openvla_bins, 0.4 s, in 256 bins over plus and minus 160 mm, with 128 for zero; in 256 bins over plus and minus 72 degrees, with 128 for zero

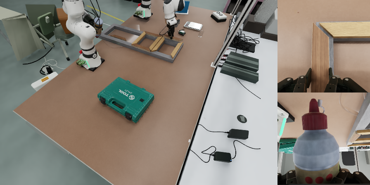R -368 -579 1263, 73 68 0, 60 -65 47, 68. L 347 -577 1405, 27 68 68, -48 71 -52, 37. Camera 869, -1 -59 -80

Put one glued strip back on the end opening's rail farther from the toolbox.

128 128 128 128 128 128 84 128 135 134 128 128 128 0
